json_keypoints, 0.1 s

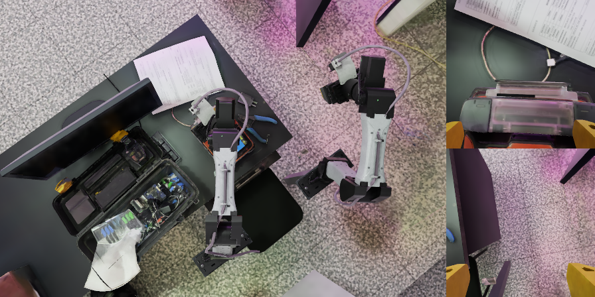R 229 -364 273, 47 -6 -88, -13 -99 0, 64. L 390 12 165, 52 7 -85, 14 -99 0, 74. Camera 168 108 1429, 9 -7 -99, -59 -81 0
{"right": {"points": [172.4, -356.0, 378.8, 234.4, -322.1, 273.1, 223.4, -405.3, 273.4]}, "left": {"points": [327.3, 3.2, 266.8, 396.6, -34.5, 165.0, 383.7, 58.2, 164.9]}}

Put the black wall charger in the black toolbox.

{"right": {"points": [170.7, -354.1, 378.0, 233.4, -319.7, 273.1, 223.2, -402.5, 273.0]}, "left": {"points": [323.1, -27.6, 272.6, 398.8, -63.7, 175.6, 384.2, 24.9, 172.9]}}
